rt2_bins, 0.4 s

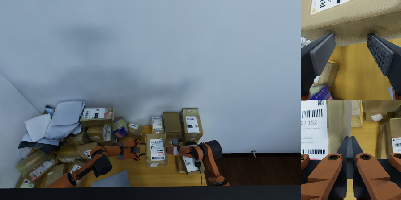R 396 -112 257, 42 19 -89, 9 -98 -17, 0. L 402 32 245, 35 -56 -75, -91 -1 -42, 47. Base. Camera 59 1 1065, 66 -1 -75, -1 -100 0

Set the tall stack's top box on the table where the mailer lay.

0 117 133 113 128 129 128 255 117 134 113 129 129 129 86 128 128 128
